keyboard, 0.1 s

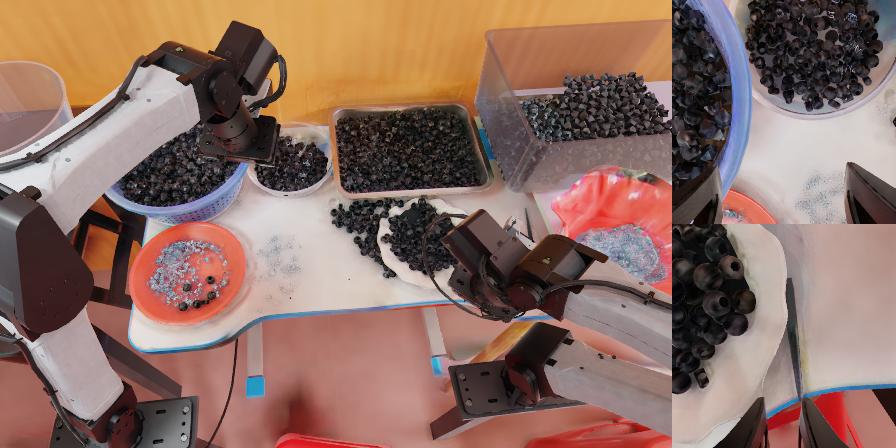R 229 657 289, 3 92 39, 83 19 -52, 18. L -135 536 468, 2 92 38, 99 3 -13, 59. Camera 708, 1 85 53, 100 -1 0

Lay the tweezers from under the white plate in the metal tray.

R> f2 x1 L> r2 s1
